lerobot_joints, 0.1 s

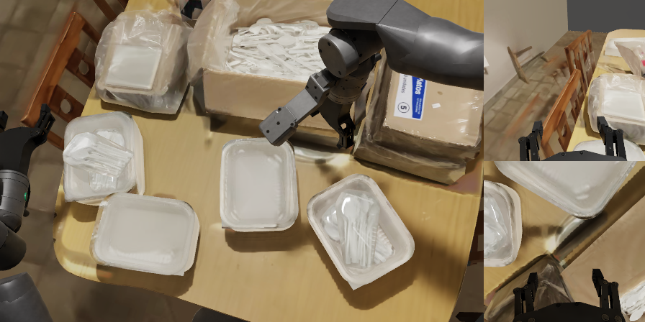R joints 114 47 -132 -97 28 21 61, 411 -230 176, -1 4 -100, 96 29 0, 71. L joints -8 16 -6 -102 -12 36 -14, 593 285 237, 95 -16 -26, -16 -99 0, 72. Camera 141 -48 916, 33 -2 -94, -30 -95 -9
{"right_j1.pos": 113.6, "right_j2.pos": 46.6, "right_j3.pos": -132.2, "right_j4.pos": -96.7, "right_j5.pos": 27.6, "right_j6.pos": 20.8, "right_j7.pos": 61.2, "right_grip.pos": 99, "left_j1.pos": -7.9, "left_j2.pos": 15.6, "left_j3.pos": -6.3, "left_j4.pos": -102.4, "left_j5.pos": -12.3, "left_j6.pos": 36.3, "left_j7.pos": -14.5, "left_grip.pos": 100}

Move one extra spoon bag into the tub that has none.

{"right_j1.pos": 112.4, "right_j2.pos": 51.1, "right_j3.pos": -130.8, "right_j4.pos": -102.0, "right_j5.pos": 21.9, "right_j6.pos": 15.1, "right_j7.pos": 63.8, "right_grip.pos": 99, "left_j1.pos": -7.9, "left_j2.pos": 15.6, "left_j3.pos": -6.3, "left_j4.pos": -102.4, "left_j5.pos": -12.3, "left_j6.pos": 36.3, "left_j7.pos": -14.5, "left_grip.pos": 100}
